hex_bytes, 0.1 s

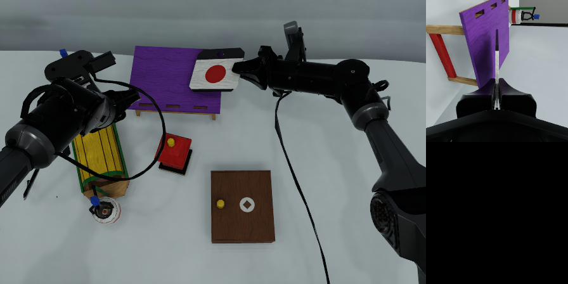R 57 657 413, -87 35 34, -33 -94 10, 3. L -197 633 304, -8 91 40, -90 11 -41, 21. Camera 791, 0 93 36, 100 0 0

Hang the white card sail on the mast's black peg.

7F28227A18467FD790FFF8617907B48138377AFC84
